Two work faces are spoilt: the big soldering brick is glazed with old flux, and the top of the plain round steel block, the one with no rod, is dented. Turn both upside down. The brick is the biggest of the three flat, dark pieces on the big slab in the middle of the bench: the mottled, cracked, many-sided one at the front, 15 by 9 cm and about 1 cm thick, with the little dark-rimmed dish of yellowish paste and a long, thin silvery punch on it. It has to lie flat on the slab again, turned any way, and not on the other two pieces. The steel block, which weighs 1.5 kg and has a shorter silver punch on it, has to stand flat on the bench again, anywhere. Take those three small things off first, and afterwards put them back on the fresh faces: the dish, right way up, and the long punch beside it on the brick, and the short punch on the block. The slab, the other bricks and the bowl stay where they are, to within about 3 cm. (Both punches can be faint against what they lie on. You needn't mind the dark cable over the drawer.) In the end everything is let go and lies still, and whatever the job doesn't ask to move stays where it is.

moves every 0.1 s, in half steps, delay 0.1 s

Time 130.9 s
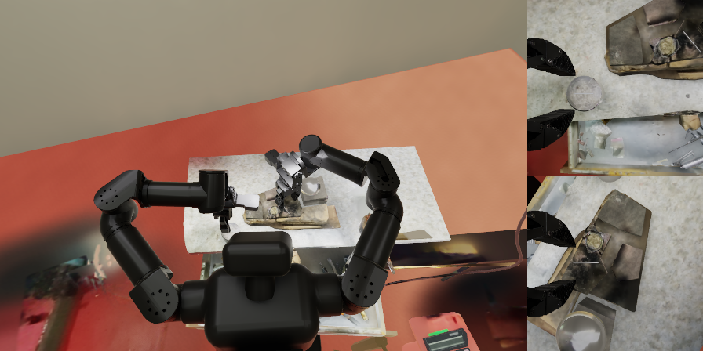C557 R513775398500600500584500554051e577699365 L456776376500600501494501400051e391691353

hold
hold
hold
hold
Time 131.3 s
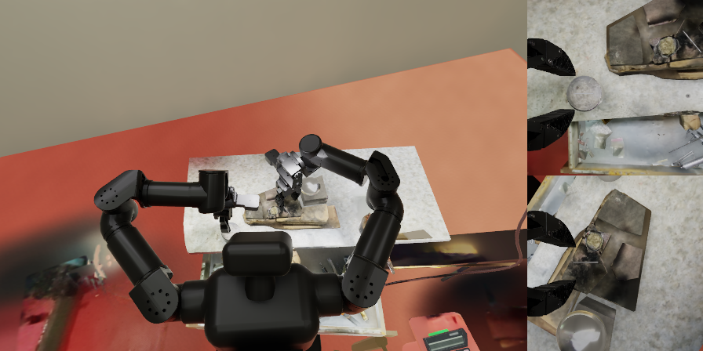C557 R513775398500600500584500554051e577699365 L456776376500600501494501400051e392691353

R496518502500500502483 L500518500500500500491
R495536505500500502483 L500534498500500500491
R494556501498500500478 L499556494498500500480
R494564501498500500485e488526503 L501568494498500500484e507516505
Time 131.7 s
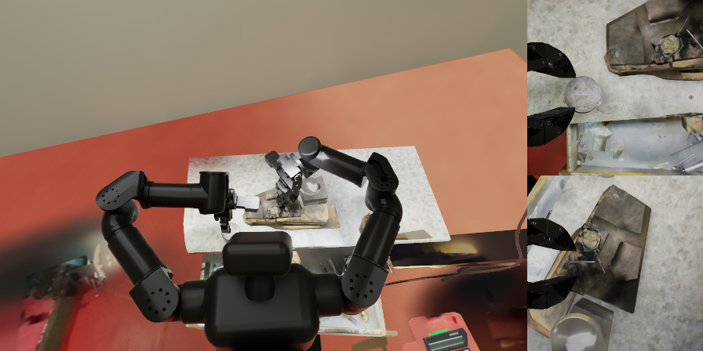C557 R513780399500600501584500554036e576701365 L456780376500600501494501400043e392693354

R496556497498500500491e492522503 L499560492496500500484e507504505
R500542498 L495544495498500500491
R500524498 L498522500500500500495
R498508498 L500510496
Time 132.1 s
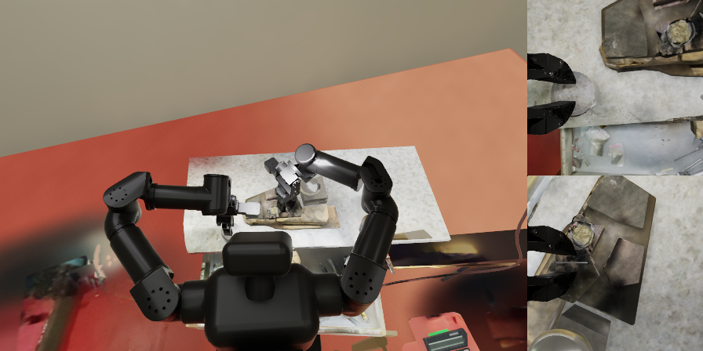C557 R513790399501600500584500555025e575705365 L456790375500600500494500400026e393696355

hold
hold
hold
R498502500 L500504500
R500506500 L500506500
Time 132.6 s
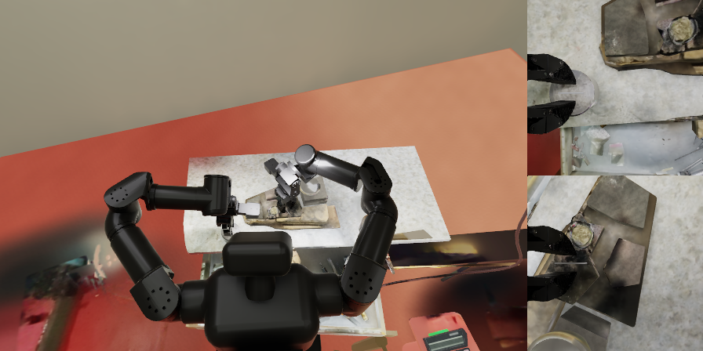C557 R512790399500600500584500554025e575706365 L456791375500600500494500400025e393696355

R500508500 L500508498
R500508500 L500508498e504480501
R500508500 L500508500e506474503
R498508500 L497506504
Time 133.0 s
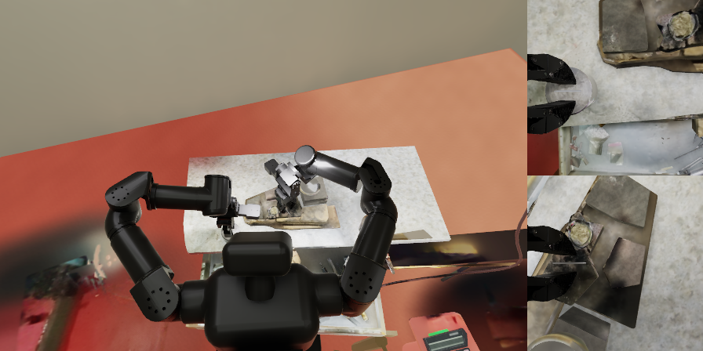C557 R513792399500600500584500554025e575707365 L456793375500600499494499400025e393695355

R498508500 L498506502
R500508500 L500506500
R500500500 L500500500
hold
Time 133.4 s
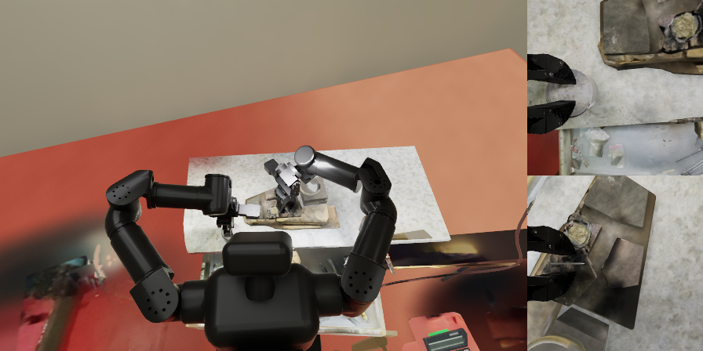C557 R512792399500600500584500554025e574707365 L456793375500600500494500400025e394694355

hold
hold
hold
L500504500
L500506500
R500500500 L500500500
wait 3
R500502500500500500476 L500502500500500500475
